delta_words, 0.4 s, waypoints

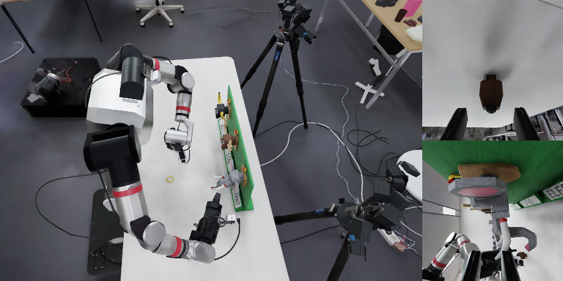R 21 1087 454, 29 3 96, -3 100 -2, 22. L -199 1210 832, -19 87 47, -93 0 -37, 51. Camera 1285, 0 82 57, 100 0 0

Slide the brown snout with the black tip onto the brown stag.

R right 0 tipaway 0 open 1 L left 11 down 44 away 24 tipaway 0 open 1
